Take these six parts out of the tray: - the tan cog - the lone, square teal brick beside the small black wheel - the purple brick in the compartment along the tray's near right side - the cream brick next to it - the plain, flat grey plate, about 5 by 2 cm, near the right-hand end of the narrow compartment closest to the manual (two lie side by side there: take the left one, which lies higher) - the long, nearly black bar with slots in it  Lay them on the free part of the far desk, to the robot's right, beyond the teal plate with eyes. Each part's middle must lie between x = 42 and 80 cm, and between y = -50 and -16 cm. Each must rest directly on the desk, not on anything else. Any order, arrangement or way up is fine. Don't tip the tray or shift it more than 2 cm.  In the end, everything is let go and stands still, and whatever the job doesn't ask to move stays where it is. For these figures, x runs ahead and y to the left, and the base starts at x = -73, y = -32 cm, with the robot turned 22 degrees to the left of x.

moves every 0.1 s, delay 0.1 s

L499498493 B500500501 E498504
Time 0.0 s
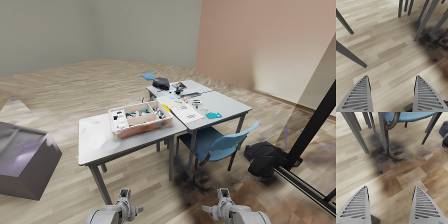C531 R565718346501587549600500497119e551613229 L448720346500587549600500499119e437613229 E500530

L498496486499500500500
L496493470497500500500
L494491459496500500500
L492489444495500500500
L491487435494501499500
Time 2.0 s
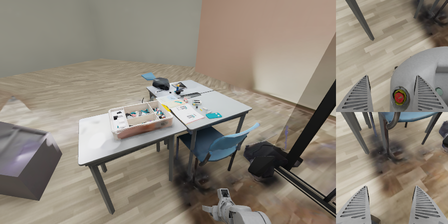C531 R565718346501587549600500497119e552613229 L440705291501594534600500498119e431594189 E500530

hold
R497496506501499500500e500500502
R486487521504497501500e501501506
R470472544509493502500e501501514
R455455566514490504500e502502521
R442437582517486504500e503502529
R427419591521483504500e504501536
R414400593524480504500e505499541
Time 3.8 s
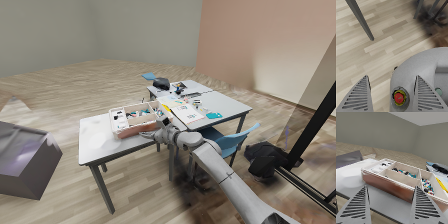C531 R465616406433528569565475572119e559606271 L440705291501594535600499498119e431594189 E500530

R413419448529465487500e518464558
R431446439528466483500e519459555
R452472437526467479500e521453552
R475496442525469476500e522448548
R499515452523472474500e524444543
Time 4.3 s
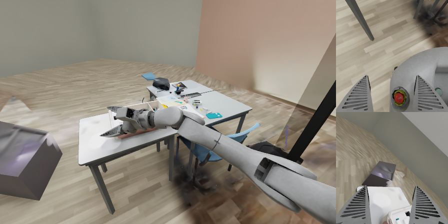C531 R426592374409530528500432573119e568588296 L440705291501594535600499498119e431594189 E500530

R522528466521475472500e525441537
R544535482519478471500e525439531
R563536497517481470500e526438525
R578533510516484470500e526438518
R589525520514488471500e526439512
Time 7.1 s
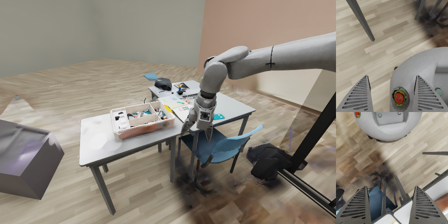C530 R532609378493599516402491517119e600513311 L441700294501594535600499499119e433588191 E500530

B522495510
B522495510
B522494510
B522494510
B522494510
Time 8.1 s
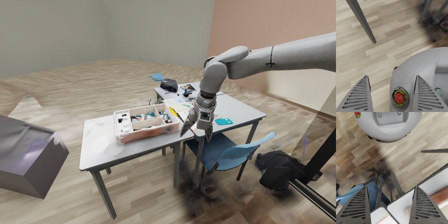C531 R534614376493599516402491517119e603518309 L443704292501594535600499499119e435593189 E500530

B522494510
B522494510
B522494510
B522494510
B522494510
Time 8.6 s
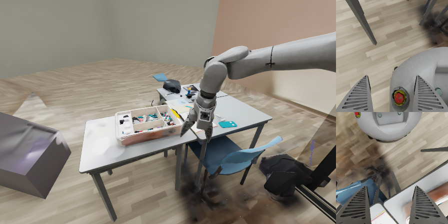C530 R535609379494599516402491519119e602513311 L443699296502594535600499497119e434588194 E500530

B522494510
B522494510
B522495509
B522495510
B522495510
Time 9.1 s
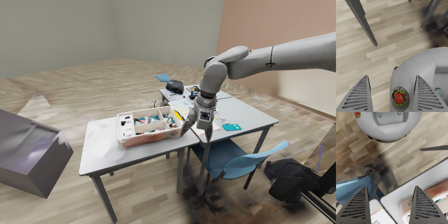C531 R531612379494599516402491518119e599516312 L440702295501594535600499498119e432590193 E500530

B522494510
B522494510
B522494510
B522494510
B522494510
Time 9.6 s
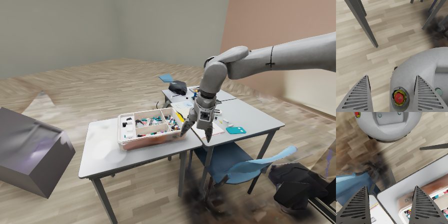C531 R531614375493599516402491517119e600518308 L440704290501594535600499499119e433592188 E500530

B522494510
B522494510
B521494510
B521494510
B521494510
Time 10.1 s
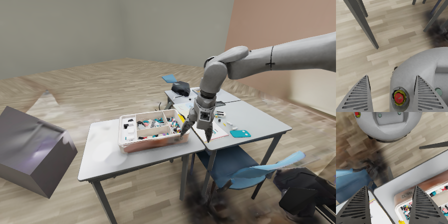C530 R531610379493599516402491517119e599514312 L440700294501594535600499499119e432589192 E500530

B522494509
B522494510
B522494510
B522494510
B522494510
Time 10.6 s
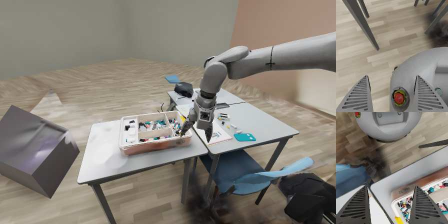C530 R533614376494599516402491518119e600518309 L441704293501594535600499498119e432592191 E500530

B522494510
B522494510
B522494510
B522494510
B522495510
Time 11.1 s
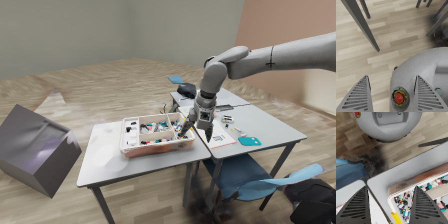C530 R533611376494599516402491518119e601515309 L441701293501594535600499498119e433589190 E500530

B522495510
B522495510
B522495510
B522495510
B522495510
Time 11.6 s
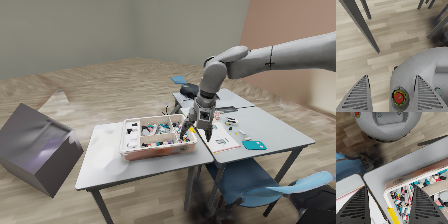C530 R533610378494599516402491518119e601514311 L442701294501594535600499498119e433589192 E500530

B522495510
B522495510
B522495509
B522496509
B522496510
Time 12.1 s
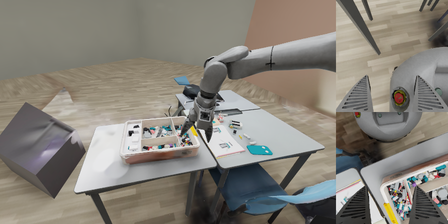C530 R533611376494599516402491518119e601515308 L442701292501594535600499498119e433590190 E500530

B522496510
B522496510
B522496510
B522497510
B522497510
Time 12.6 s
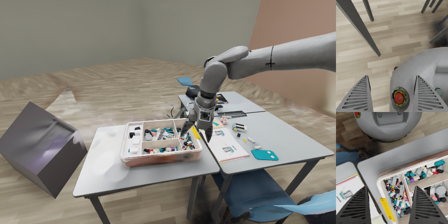C531 R531613376493599516402491517119e599517309 L440703291501594535600499499119e433591188 E500530

B522497510
B522497510
B523497510
B523496510
B523496510
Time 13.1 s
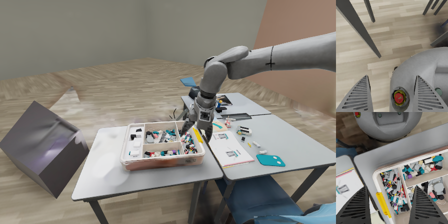C530 R533610377494599516402491518119e600514309 L441700293502594535600499498119e432589191 E500530

B523496510
B522496510
B522497510
B522497510
B522497510
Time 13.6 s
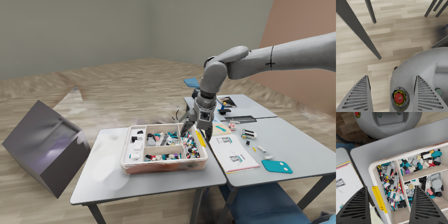C530 R530609380493599516402491516119e599513314 L440699294501594535600499500119e433587192 E500530

B523497510
B523496510
B523496510
B523496510
B522496510
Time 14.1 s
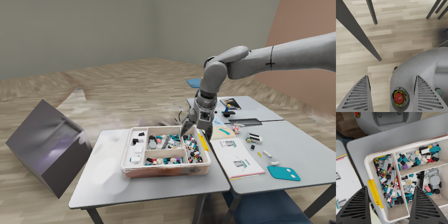C531 R532614381493599516402491517119e601518315 L442704297501594535600499499119e434592195 E500530

B522497510
B522497510
B522497510
B523496510
B523496509
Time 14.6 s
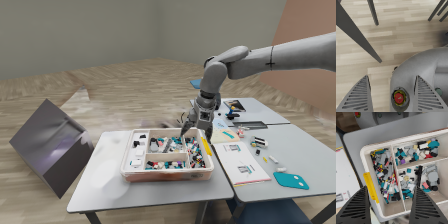C530 R532611378494599516402491518119e600515311 L441701294501594535600499498119e433590191 E500530

B523496509
B523496510
B523496510
B522496510
B522496510
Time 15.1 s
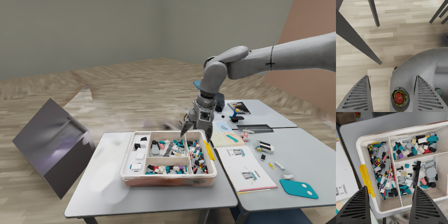C530 R532612377494599516402491518119e600516310 L441702293501594535600499498119e432591191 E500530

B522497510
B522497510
B518498507
B513498504
B508499502
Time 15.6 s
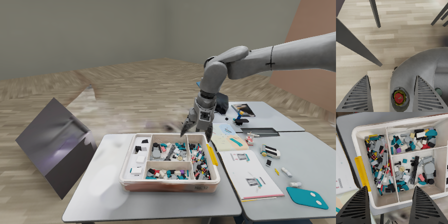C531 R531612376494599516402491518119e599516308 L440702292501594535600499498119e431591190 E500530

B505500501
hold
hold
hold
R493503500500501501460
R487506500499502501460
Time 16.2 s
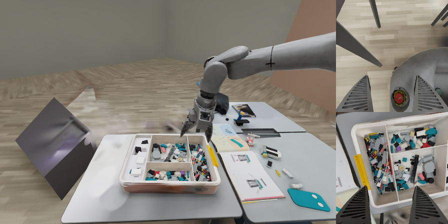C531 R533611375493599516402491517110e601515309 L443701290501594535600499499119e436590187 E500530

R472511499497504502460
R462515499496506502460e470500515
R457519498495506502463e465502516
R456517501496506502486
R463515500497505502500
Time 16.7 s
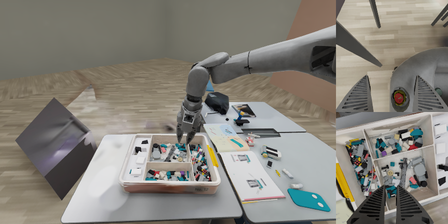C531 R518617375491599510404489526029e591516314 L443701290501594535600499499119e436590187 E500530

R472513498497503501500
R482509498
R487506499499502501500e487498503
R491504499e491494501
R494500503
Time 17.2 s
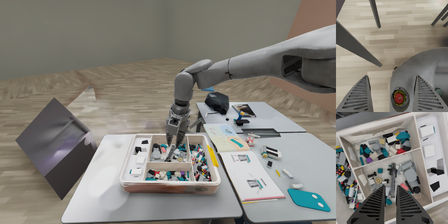C531 R508622373490599507405488530029e582519317 L443701290501594535600499499119e436590187 E500530

R496499503
R497500502
R498500502
hold
hold
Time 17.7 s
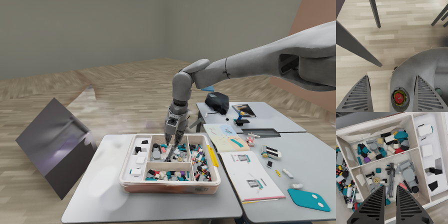C531 R506622374490599507406488530029e581519318 L443701290501594535600499499119e436590187 E500530

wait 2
R498508499
R497514499
R497527499
R497536501
R498534500
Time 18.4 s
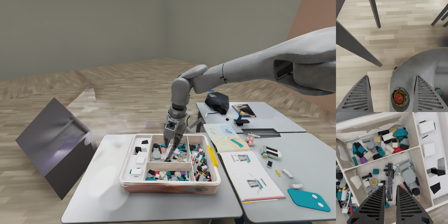C531 R505628374489599508406487531029e579522318 L443701290501594535600499499119e436590187 E500530

R498528500
R499519501
R500514500
R500509500
R500507500
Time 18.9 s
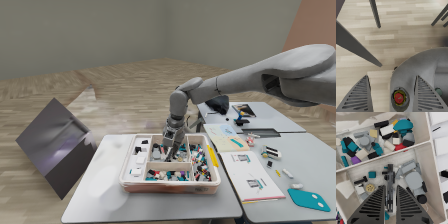C531 R504638375489599507406487531029e577528319 L443701290501594535600499499119e436590187 E500530

R501505501
R501504501
R501503501499500500495
R501502501499500500495
R501501499500500500494
